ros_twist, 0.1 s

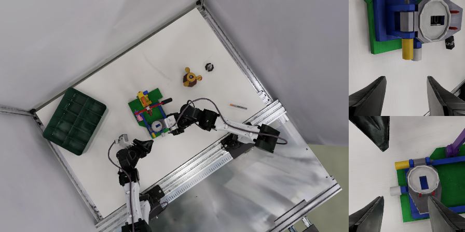R 255 -12 182, 22 87 -45, 97 -25 -1, 50. L 251 117 104, 45 -67 -60, -7 -69 72, 42. Camera 205 -15 1425, 6 -4 -100, -56 -83 0

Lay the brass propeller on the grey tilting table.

right_twist: {linear: {x: -0.046, y: -0.058, z: 0.033}, angular: {x: 0.10, y: 0.23, z: -0.48}}
right_gripper: {position: 0.032}
left_twist: {linear: {x: 0.000, y: 0.000, z: 0.000}, angular: {x: 0.00, y: 0.00, z: 0.00}}
left_gripper: {position: 0.043}
